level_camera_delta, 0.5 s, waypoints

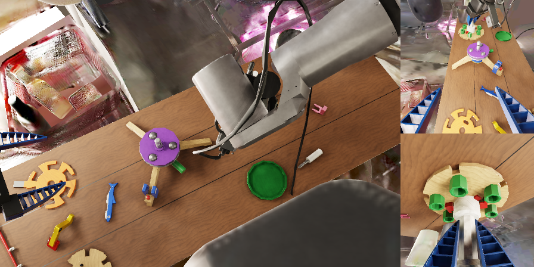R 107 671 353, 20 86 47, -92 0 39, 24. L -268 582 171, 76 51 41, 48 -1 -88, 91. Camera 878, 0 93 36, 100 0 0

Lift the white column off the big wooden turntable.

R491457498499494501476 L500500500500500500501
